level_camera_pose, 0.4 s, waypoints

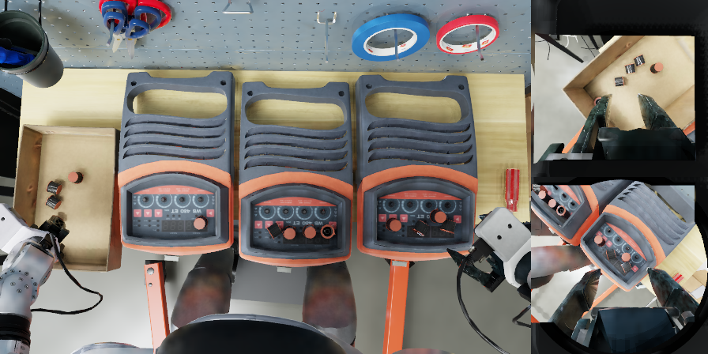R 298 697 -21, -37 85 37, 71 1 70, 69. L -390 773 -14, -29 91 29, 67 -3 74, 38. Camera 855, -2 99 10, 100 2 0
R574674245463585537571501570069 L402693247471591529567497574038

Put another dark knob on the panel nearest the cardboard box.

R574674245463585537571501570070 L400699247467591526561500579039
